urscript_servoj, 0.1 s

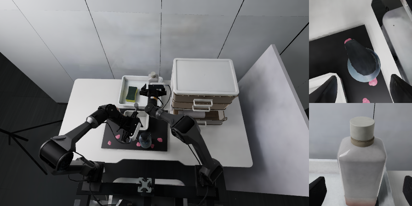R joints 46 134 -86 75 -45 -52, 504 -3 135, 94 0 -35, 1 -100 2, 93. L joints -28 84 -54 -40 62 97, 178 59 187, -16 -56 -81, -96 30 -1, 63. Camera -86 -45 1047, 46 3 -89, 4 -100 -1
servoj([0.7999, 2.3315, -1.5011, 1.3072, -0.7778, -0.9123]) # right
rq_move(16) # right
servoj([-0.4965, 1.4738, -0.9370, -0.6956, 1.0757, 1.6891]) # left
rq_move(94) # left

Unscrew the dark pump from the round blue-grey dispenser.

servoj([0.8002, 2.2978, -1.4264, 1.2000, -0.7643, -0.8373]) # right
rq_move(14) # right
servoj([-0.4978, 1.4769, -0.9274, -0.7013, 1.0719, 1.7034]) # left
rq_move(91) # left
